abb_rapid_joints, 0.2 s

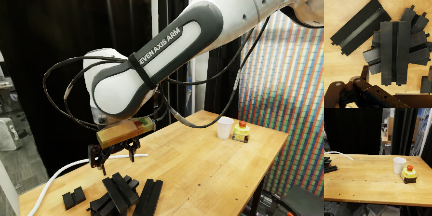R joints 24 21 15 -106 -7 126 39, 501 386 152, 0 0 -100, -6 100 0, 84. Camera 85 488 494, 78 -51 -35, -56 -83 -4
MoveAbsJ [24.2,20.8,14.7,-106.2,-6.6,125.8,38.6], vmax, fine, tool0;
g_MoveTo 84.2;

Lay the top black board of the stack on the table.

MoveAbsJ [24.3,22.2,14.6,-106.1,-7.0,127.2,38.7], vmax, fine, tool0;
